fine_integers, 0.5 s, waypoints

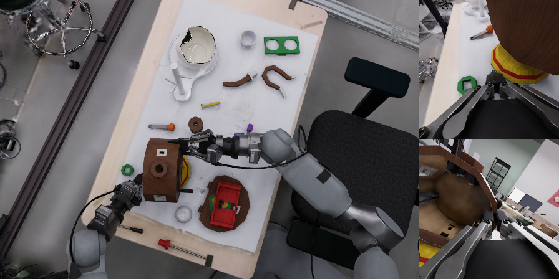R 546 -252 176, 82 57 0, 50 -71 50, 8. L 578 -124 9, 13 -75 -65, -98 -17 0, 0. Camera 399 -233 1037, 8 -11 -99, -78 -62 1
54556,-25191,17580,-18415,-11738,-21720,807,57790,-12441,899,18757,-15733,8660,0

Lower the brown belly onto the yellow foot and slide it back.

54650,-25273,16589,-18442,-11712,-21698,0,57712,-12532,876,18741,-15735,8694,0
